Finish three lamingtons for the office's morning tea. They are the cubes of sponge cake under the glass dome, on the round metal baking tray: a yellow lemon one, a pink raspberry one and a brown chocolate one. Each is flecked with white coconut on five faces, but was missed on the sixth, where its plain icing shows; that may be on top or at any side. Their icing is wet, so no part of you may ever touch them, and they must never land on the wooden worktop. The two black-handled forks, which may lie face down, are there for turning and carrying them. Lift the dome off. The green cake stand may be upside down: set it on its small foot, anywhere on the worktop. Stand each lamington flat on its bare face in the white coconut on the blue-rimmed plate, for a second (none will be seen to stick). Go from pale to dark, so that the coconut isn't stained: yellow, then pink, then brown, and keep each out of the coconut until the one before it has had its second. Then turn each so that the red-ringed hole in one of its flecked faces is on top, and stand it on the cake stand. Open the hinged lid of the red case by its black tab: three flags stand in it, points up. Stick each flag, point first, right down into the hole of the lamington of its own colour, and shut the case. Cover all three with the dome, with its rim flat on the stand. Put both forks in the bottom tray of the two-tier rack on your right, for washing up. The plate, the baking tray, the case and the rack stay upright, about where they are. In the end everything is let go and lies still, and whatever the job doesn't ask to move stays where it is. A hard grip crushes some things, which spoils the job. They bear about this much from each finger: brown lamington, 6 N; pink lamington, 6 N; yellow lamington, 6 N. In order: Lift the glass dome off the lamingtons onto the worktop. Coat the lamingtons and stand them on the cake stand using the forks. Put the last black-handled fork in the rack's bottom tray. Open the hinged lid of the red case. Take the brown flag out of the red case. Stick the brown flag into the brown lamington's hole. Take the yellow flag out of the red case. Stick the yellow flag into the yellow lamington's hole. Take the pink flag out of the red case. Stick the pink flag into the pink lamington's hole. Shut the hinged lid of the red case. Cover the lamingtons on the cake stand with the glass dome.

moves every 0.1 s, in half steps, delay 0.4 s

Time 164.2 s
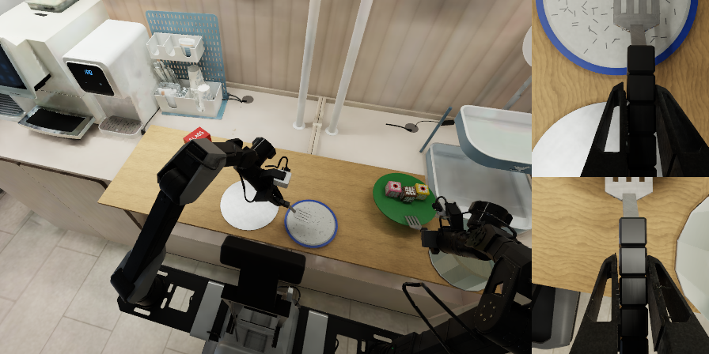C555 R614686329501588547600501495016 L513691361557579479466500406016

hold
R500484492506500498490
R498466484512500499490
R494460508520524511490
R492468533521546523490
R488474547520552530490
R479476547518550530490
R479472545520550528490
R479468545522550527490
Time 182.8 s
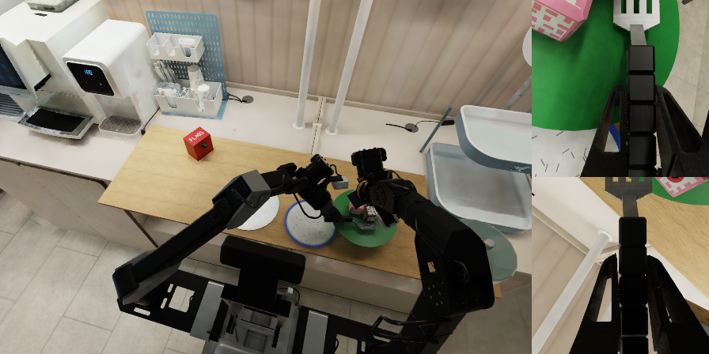C555 R572669359523579557417547469016 L560693346572559464501447415016

R500490475 L500498494525500500490
R499490473 L501498496521500501490
R501490473 L499498496518502499490
R500492471 L499498498510500499490
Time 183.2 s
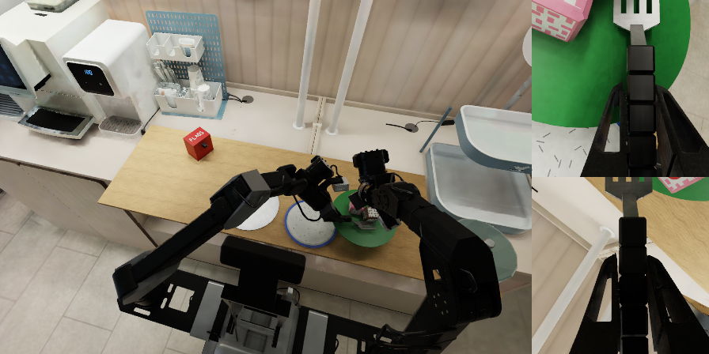C555 R572666357523578559417547470016 L560694347572564472501459409016

R500494471
R502496475 L501496502
R502494477 L501496502
R500488484
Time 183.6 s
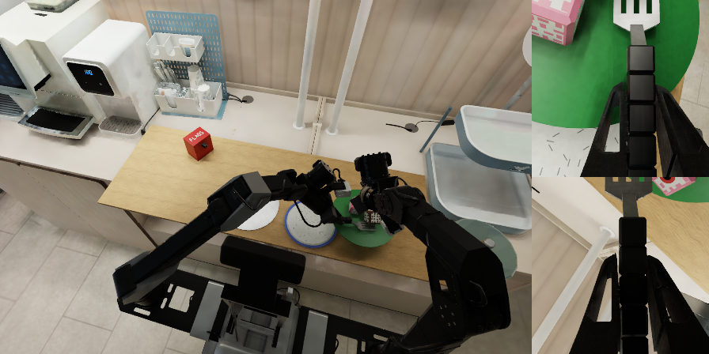C555 R572665353523578558417547470016 L560694346572567480501471404016

R499482490
R500476500
R500470506
R500478506
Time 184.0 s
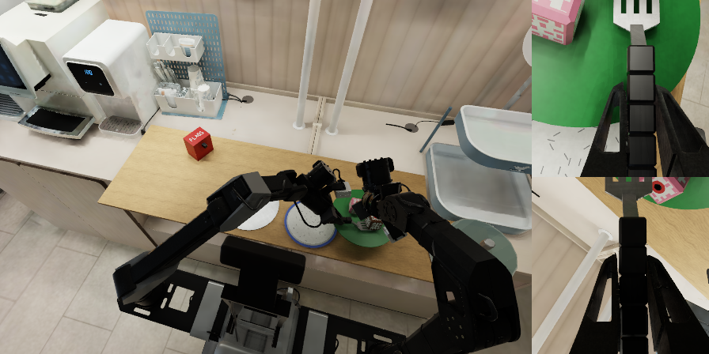C555 R572664349523578558417547469016 L560694346571567481501472404016

R501492504
R502500499
hold
hold
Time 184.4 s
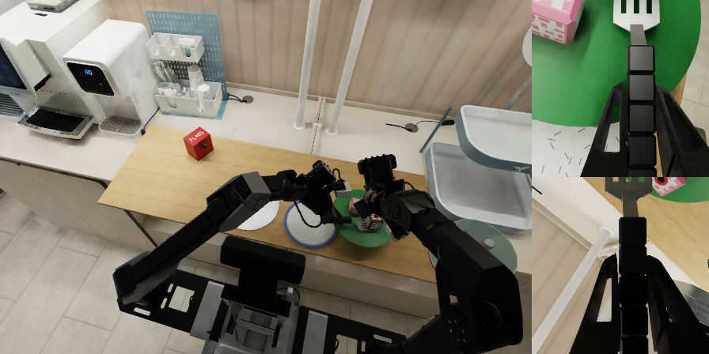C555 R572660348523578558417547469016 L560694346572567481501472404016

R531500508501500504490 L501500502492500500490
R560500517506500507490 L499500502483500498490
R582500521508506508490 L500504500484500500490
R581500518509506510490 L499504504490500501490
R577498519509504510490 L500504494494500500490
R577500519510504508490 L498504486
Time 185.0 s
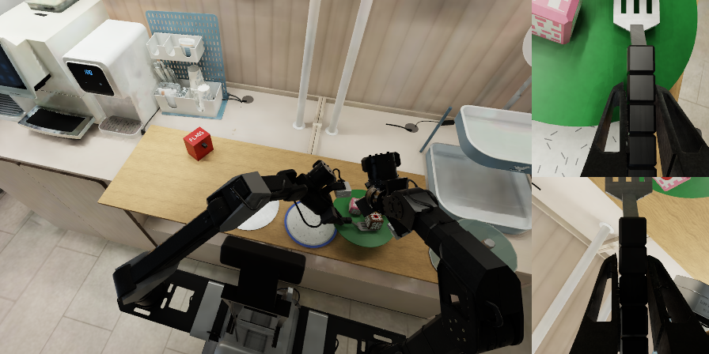C555 R575660350521578559417546468016 L560694345571567479501469405016

R551518513505502505490 L499504480
R526534505 L498504476
R504544501 L500502471
R498542501 L499504471
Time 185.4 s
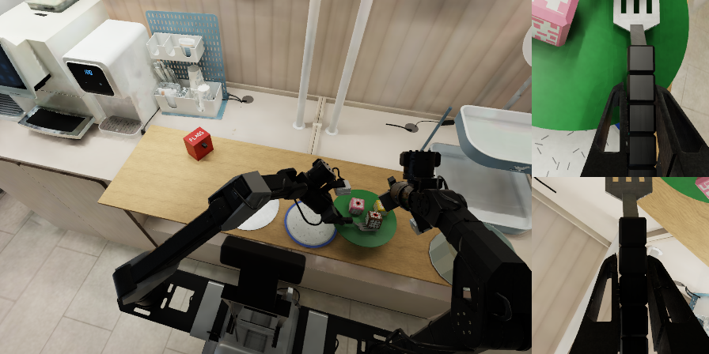C555 R589660354517576563414543472016 L560693345572564475501463407016

R490526501 L499504473
R484514500 L497504474
R478504504 L499504473
R479500506 L500504475
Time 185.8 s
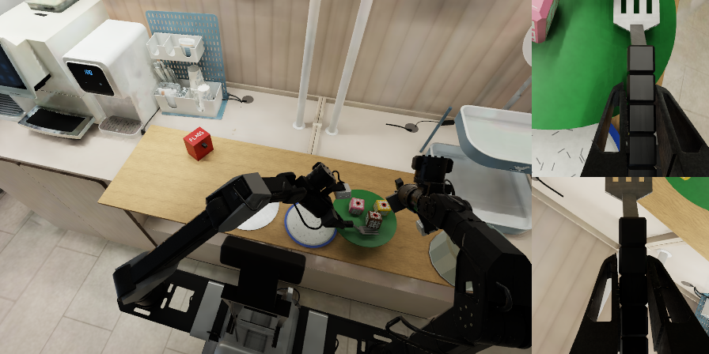C555 R594665356517575564413542474016 L560693341573564475501463407016

R476500504 L498500478
R476500504 L497496480
R490492503 L498488486503500503490
R506486500 L499486488
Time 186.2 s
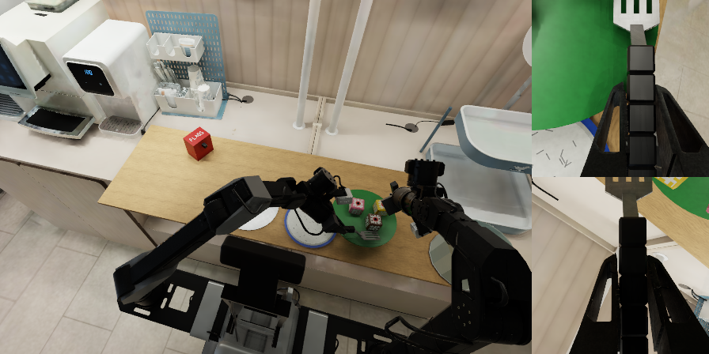C555 R592668356517575564413542474016 L560692337573564475501463407016

R510470499 L497490490503500503490
R508458500 L498492494
R505460503 L499496496
R504468501
